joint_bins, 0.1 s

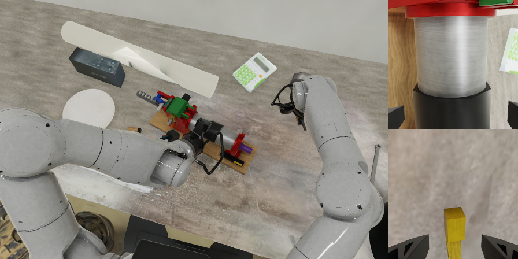R joints 18 -65 -51 -52 26 2 58, 620 -312 80, 26 -18 -95, 93 29 21, 38. L joints -49 -71 50 -129 101 -36 -19, 435 16 141, 67 -22 -70, 68 -20 71, 83. Camera 105 -29 965, 38 9 -92, 23 -97 0

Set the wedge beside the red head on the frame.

128 128 128 128 129 128 129 111 128 128 128 128 127 128 127 235
